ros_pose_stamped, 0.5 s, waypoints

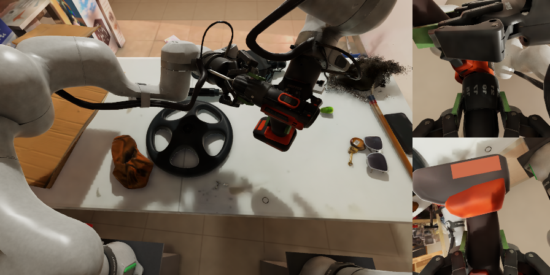R 359 -145 251, -72 33 -62, -57 -79 24, 47. L 397 -72 338, -77 -52 36, 57 -34 75, 54. Camera 73 3 699, 48 7 -88, 6 -100 -4
right_pose: {position: {x: 0.3585, y: -0.1453, z: 0.2510}, orientation: {x: -0.838, y: 0.324, z: 0.437, w: 0.028}}
right_gripper: {position: 0.0466}
left_pose: {position: {x: 0.3969, y: -0.0716, z: 0.3381}, orientation: {x: 0.560, y: -0.094, z: -0.595, w: 0.569}}
left_gripper: {position: 0.0539}

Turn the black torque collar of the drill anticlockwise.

right_pose: {position: {x: 0.3599, y: -0.1462, z: 0.2510}, orientation: {x: -0.838, y: 0.325, z: 0.437, w: 0.029}}
right_gripper: {position: 0.0065}
left_pose: {position: {x: 0.4149, y: -0.0652, z: 0.3235}, orientation: {x: 0.562, y: -0.078, z: -0.600, w: 0.564}}
left_gripper: {position: 0.0683}
